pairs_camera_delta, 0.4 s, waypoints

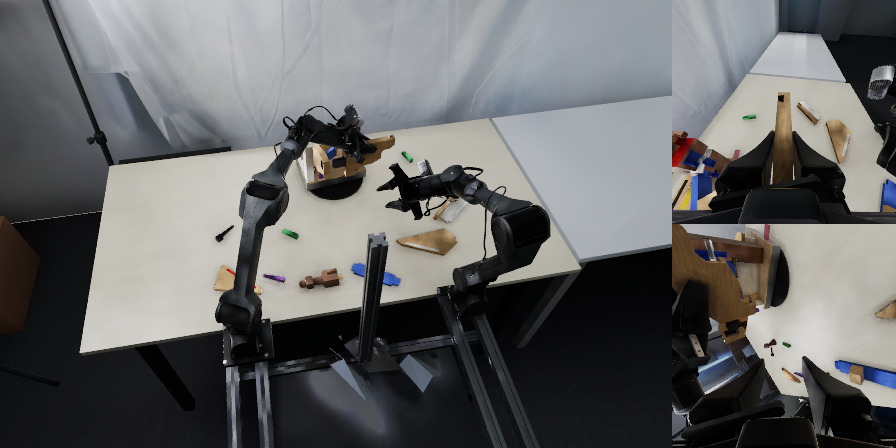R 139 -77 1285, -69 12 71, 46 83 31, 46. L 100 -225 1351, 82 12 55, 30 74 -60, 18. Camera 1146, 0 -63 -78

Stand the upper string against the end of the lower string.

R: position x=+0 y=+0 z=+0 grip=+1 | L: position x=-8 y=-6 z=-6 rotation rx=+1.1 ry=-1.0 rz=-0.4 grip=-14
